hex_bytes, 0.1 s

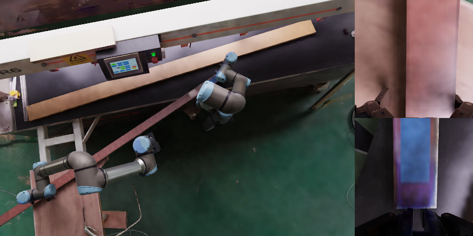R 353 1696 610, 0 100 0, -56 0 83, 14. L -903 1690 -264, 0 100 0, -56 0 83, 88. Camera 1701, 0 99 15, 100 0 0

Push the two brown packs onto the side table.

84B8107FD800800800D618097ED802800800800005
